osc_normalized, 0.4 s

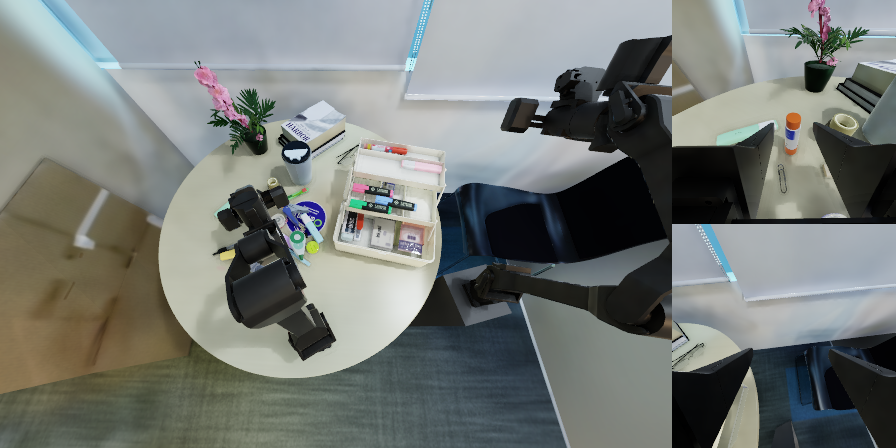R 328 -360 285, 71 -27 -64, -38 -93 -2, 86. L 417 345 79, 90 25 -37, 27 -96 0, 44. Camera 12 182 652, 41 -10 -91, -23 -97 1

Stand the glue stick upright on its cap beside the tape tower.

[0.000, 0.000, 0.000, 0.000, 0.000, 0.000, -1.00, -0.051, -0.016, 0.107, 0.000, 0.000, 0.000, -0.03]
